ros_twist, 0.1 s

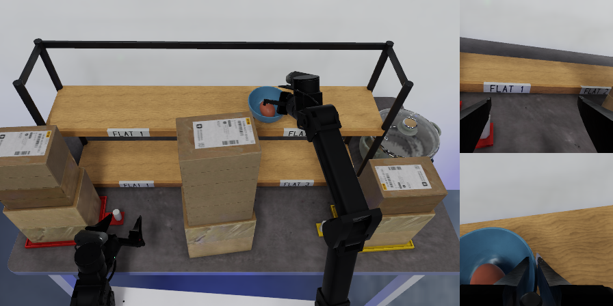R 513 -184 348, 82 15 -56, 4 -98 -21, 9. L 240 271 129, 97 -20 -15, -17 -97 20, 91. Camera -246 -16 1084, 61 -1 -79, 2 -100 2

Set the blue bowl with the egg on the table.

right_twist: {linear: {x: 0.003, y: -0.001, z: 0.013}, angular: {x: 0.01, y: -0.04, z: 0.00}}
right_gripper: {position: 0.000}
left_twist: {linear: {x: 0.000, y: 0.000, z: 0.000}, angular: {x: 0.00, y: 0.00, z: 0.00}}
left_gripper: {position: 0.091}
